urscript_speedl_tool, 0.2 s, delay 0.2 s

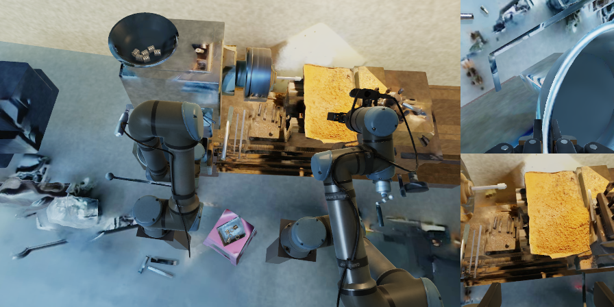R 402 1011 539, 6 86 50, 99 1 -14, 88. L -271 1523 588, -44 87 22, -77 -49 41, 10. Camera 2305, 0 93 37, 100 0 0

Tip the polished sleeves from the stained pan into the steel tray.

speedl(in_tool([0.000, 0.000, 0.000, 0.00, 0.00, 0.00]), a=5) # right
rq_move(0) # right
speedl(in_tool([-0.001, -0.006, 0.008, 0.00, -0.01, -0.01]), a=5) # left
rq_move(155) # left
